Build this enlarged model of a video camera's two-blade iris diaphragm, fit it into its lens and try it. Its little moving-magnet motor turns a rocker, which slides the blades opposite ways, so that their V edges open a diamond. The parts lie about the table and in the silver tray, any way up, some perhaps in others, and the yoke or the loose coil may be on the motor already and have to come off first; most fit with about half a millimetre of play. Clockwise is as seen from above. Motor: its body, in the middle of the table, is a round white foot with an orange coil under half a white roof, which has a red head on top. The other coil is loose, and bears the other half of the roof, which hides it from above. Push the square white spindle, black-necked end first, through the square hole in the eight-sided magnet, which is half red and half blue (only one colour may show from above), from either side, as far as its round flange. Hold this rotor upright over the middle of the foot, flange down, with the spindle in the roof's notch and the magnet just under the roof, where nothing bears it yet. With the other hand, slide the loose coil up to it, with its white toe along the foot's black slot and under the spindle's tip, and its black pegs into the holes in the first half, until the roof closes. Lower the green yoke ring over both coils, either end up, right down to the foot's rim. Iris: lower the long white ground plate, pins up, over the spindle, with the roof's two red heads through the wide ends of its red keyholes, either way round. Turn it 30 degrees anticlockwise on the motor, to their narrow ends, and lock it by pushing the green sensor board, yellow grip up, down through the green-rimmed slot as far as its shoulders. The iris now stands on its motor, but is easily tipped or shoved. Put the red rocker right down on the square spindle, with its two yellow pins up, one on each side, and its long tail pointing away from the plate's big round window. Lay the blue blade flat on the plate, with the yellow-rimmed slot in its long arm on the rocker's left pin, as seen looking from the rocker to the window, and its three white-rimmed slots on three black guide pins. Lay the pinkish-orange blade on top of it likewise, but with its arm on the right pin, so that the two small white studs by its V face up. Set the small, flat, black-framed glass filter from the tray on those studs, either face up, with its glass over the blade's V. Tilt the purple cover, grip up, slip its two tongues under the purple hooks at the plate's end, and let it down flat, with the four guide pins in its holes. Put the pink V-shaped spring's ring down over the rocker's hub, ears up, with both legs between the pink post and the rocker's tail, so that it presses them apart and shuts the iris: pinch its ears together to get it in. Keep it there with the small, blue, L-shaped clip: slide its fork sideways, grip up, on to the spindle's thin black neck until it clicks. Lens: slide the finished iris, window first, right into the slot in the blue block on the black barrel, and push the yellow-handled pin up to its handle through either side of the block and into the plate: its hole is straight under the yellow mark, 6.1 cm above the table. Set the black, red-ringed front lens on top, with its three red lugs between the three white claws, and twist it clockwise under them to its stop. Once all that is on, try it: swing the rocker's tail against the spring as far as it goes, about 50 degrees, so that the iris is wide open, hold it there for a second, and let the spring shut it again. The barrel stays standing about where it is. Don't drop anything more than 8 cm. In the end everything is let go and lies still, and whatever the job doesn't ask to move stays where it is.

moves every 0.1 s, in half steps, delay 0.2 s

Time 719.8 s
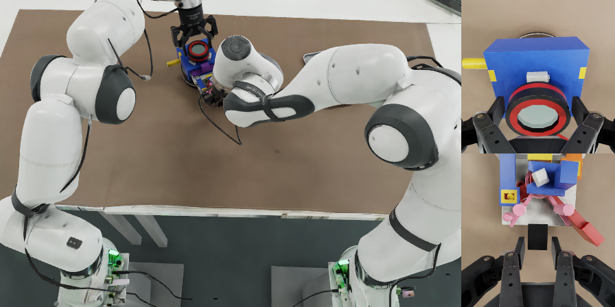C564 R496746415488597523589500545037e584631331 L477734455511597476592499539083e426657360

R497500503
hold
hold
R504498501
